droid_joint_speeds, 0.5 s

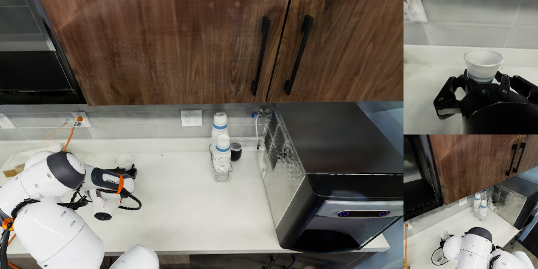R joints 53 40 -27 -127 -149 127 3, 638 183 92, 97 -1 -24, 0 -100 4, 76. Camera -125 -215 1043, 72 -2 -69, -3 -100 -1

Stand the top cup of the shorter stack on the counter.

[0.01, 0.00, 0.00, -0.01, -0.01, -0.01, 0.02, 0.15]
